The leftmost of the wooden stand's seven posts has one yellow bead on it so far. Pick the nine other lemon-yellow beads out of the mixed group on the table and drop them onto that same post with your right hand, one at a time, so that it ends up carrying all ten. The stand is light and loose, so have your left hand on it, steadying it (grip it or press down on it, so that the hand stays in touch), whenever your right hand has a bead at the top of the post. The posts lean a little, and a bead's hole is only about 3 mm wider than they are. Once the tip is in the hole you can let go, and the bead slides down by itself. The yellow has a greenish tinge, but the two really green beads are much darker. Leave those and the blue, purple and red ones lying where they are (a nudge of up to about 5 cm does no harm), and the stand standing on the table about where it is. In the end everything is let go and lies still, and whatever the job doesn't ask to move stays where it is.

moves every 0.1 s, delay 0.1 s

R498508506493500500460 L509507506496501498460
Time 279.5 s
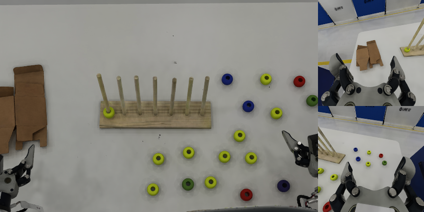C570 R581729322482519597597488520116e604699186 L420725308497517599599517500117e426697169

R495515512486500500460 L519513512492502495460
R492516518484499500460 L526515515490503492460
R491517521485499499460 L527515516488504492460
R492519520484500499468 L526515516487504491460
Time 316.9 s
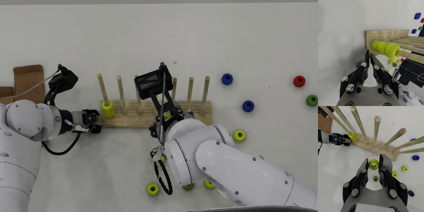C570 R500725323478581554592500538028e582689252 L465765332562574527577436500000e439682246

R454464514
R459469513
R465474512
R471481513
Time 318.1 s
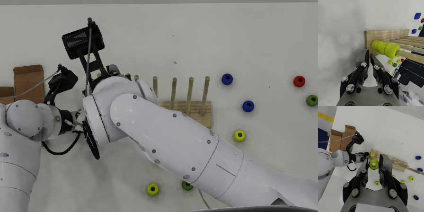C570 R471709335478581554592500539028e552673262 L465765332562574527577436500000e439682246

R496498507
R496498505
R496497504
R495496504e498491505
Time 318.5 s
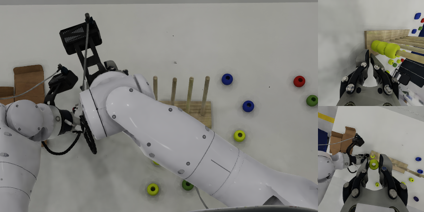C570 R470709337478581554592499538028e550672262 L465765332562574527577436500000e439682246

R497496503e500492505
R500497503
R501499502
hold
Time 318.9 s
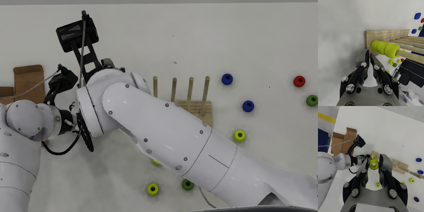C570 R468708337477581554592500539028e550670263 L465765332562574527577436500000e439682246

hold
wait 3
R499499505
R497499510
R497499507
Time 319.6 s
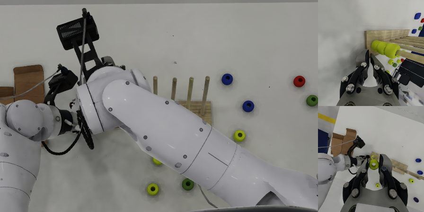C570 R468708339477581554592500539028e549669263 L465765332562574527577436500000e439682246

R497500505
R497501507
R498500505
R499501502
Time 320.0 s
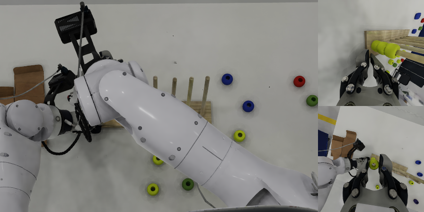C570 R467708342478581554592500538028e546667263 L465765332562574527577436500000e439682246

R498503500
R499504500e502497503
R499503499e503496503
R503502502
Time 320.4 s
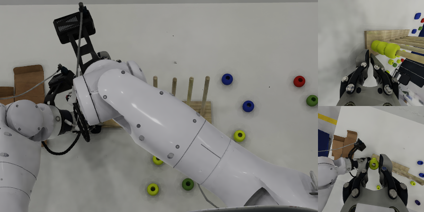C570 R466709342477581554592501539028e546666263 L465765332562574527577436500000e439682246

R502502501
R501503500
R501503500
R501504500
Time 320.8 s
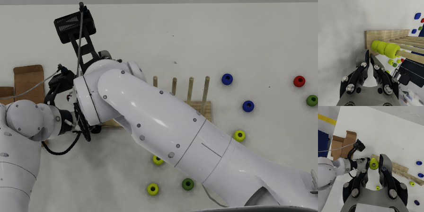C570 R467709342477581555592500539028e546665264 L465765332562574527577436500000e439682246

R501504500
R500505499
R499506499
R499505498
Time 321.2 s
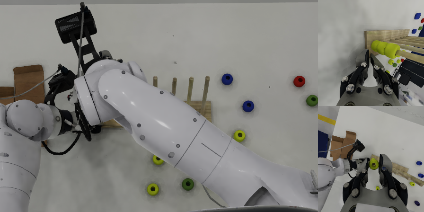C570 R467710343477580555592500538028e546665264 L465765332562574527577436500000e439682246

R500505498e503498502
R500503499e503498502
R503500502
hold
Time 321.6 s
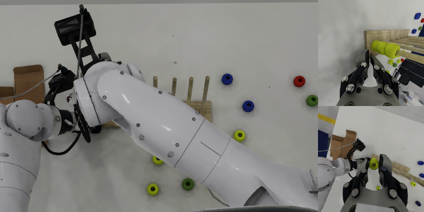C570 R466711342477581554592500538028e546665264 L465765332562574527577436500000e439682246

hold
hold
hold
R500501499500500500514
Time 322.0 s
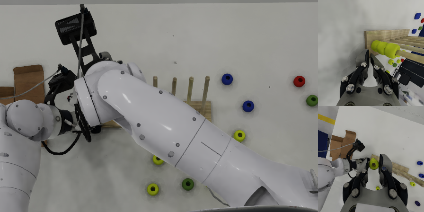C570 R467711342477581555592500538028e547665264 L465765332562574527577436500000e439682246

R500501499500500500506
hold
hold
hold
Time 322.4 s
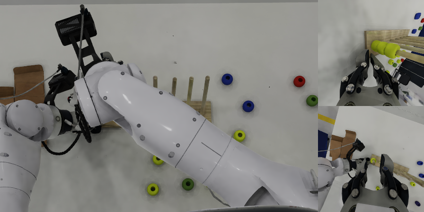C570 R467711342477581555592500538034e547665264 L465765332562574527577436500000e439682246

hold
hold
R500497500
R500494500
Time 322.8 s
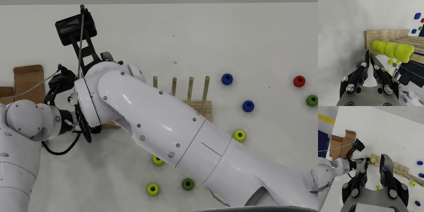C570 R467711342477581554592500538034e547665264 L465765332562574527577436500000e439682246

R507489494
R514486488
R521492484501499500508
R525497481500499500508
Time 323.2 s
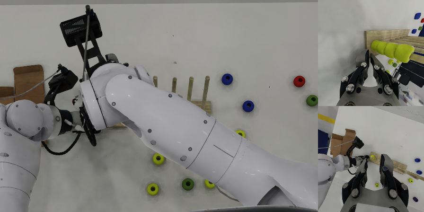C570 R471707339477581554592500538035e553667266 L465765332562574527577436500000e439682246

R528503481500499500506
R528504483
R529509483
R529510485
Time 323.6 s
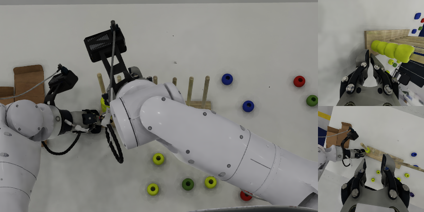C570 R482708331477581554592501539041e568672266 L465765332562574527577436500000e439682246

R529513486
R529514487
R528517489
R528517491e524517483
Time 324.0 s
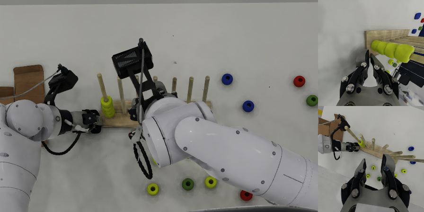C570 R494714326477581554592500539041e580678263 L465765332562574527577436500000e439682246

R528518492e523517481
R528519492
R528520494
R527520495
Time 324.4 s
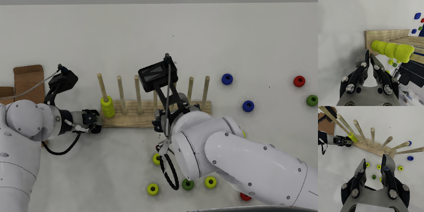C570 R505721323477581554592500539041e590683256 L465765332562574527577436500000e439682246

R527521496
R528521497
R528522497e516512478
R527522498e514511478
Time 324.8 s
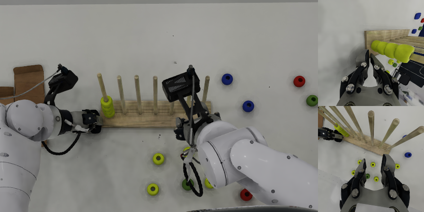C570 R516730322477581554592500540041e599686250 L465765332562574527577436500000e439682246

R527523499
R527522500
R527522501
R528523502
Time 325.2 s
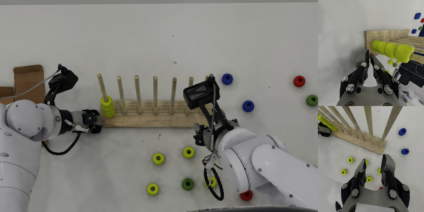C570 R526738322476581554592500540041e606689242 L465765332562574527577436500000e439682246

R528524503
R528524503
R527522503
R524519503
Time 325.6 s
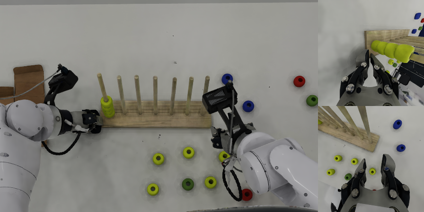C570 R536748323476581554592501540041e610689238 L465765332562574527577436500000e439682246

R518514503
R514511502
R512510503
R511509503
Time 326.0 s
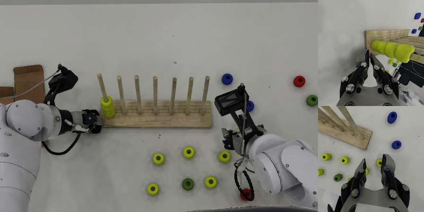C570 R543753324476581554592500540041e613689235 L465765332562574527577436500000e439682246

R507505502
R506504502
R506504502
R507505502
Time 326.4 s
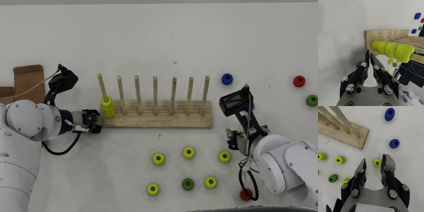C570 R546756325477581554592500539041e613689234 L465765332562574527577436500000e439682246

R505504502
R504504502
R504505502
R503504501
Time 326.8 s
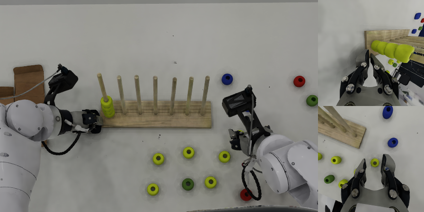C570 R547758325477581554592500539041e614689234 L465765332562574527577436500000e439682246

R501501501
R500499501
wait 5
R500506501
R500513501
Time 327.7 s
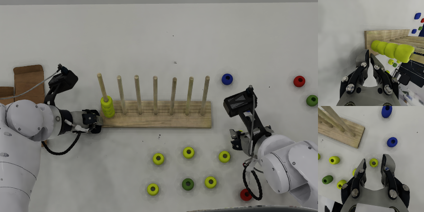C570 R548758326477581554592500539041e613690234 L465765332562574527577436500000e439682246

R499516499
R498515498
R499510498500500500492
R499506499500500500492
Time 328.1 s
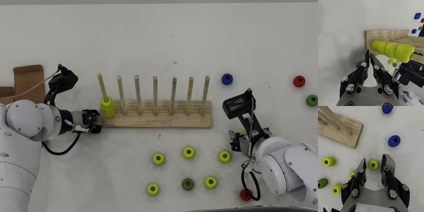C570 R548763326477581554592500539040e612691234 L465765332562574527577436500000e439682246

R499503499500500500477
R499501499500500500481
R499501499500500499488
R499501499500500499489
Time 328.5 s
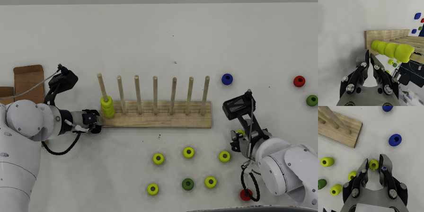C570 R548764326477581554592500539028e611691233 L465765332562574527577436500000e439682246

R498501499500500500489
R492491495
R486481491
R471470490
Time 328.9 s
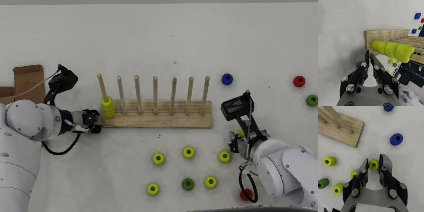C570 R546762324477581554592500538028e611691234 L465765332562574527577436500000e439682246

R461466490
R449462493
R448462496
R447461500
